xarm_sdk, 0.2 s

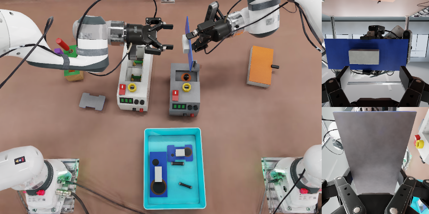R 461 -63 319, -42 91 1, 0 1 -100, 77. L 486 -12 332, -1 -100 -9, 100 -1 0, 84. Camera -38 27 1054, 32 1 -95, -1 -100 -1
right.set_servo_cartesian([461.2, -62.6, 318.6, -89.3, 0.0, 25.0])
right.set_gripper_position(743)
left.set_servo_cartesian([485.7, -11.9, 332.2, 179.2, 84.6, 88.9])
left.set_gripper_position(817)

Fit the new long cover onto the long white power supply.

right.set_servo_cartesian([486.5, -50.1, 329.7, -85.3, -2.2, 21.5])
right.set_gripper_position(357)
left.set_servo_cartesian([485.5, -12.0, 332.5, 178.8, 84.7, 88.3])
left.set_gripper_position(815)
